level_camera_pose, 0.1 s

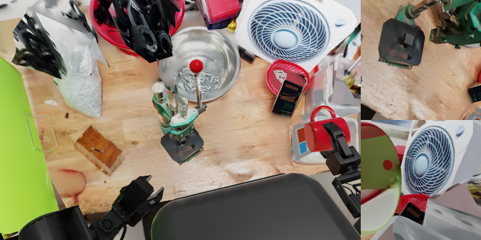R 415 709 149, -21 37 91, 25 92 -32, 90. L -77 720 -5, 44 77 47, 73 0 -68, 39. Camera 950, 0 97 25, 100 0 0
R604677287479537591525592468090 L481680249544577547573500432039

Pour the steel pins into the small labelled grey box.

R591679283469529591544589487068 L481680249544577547573500432040
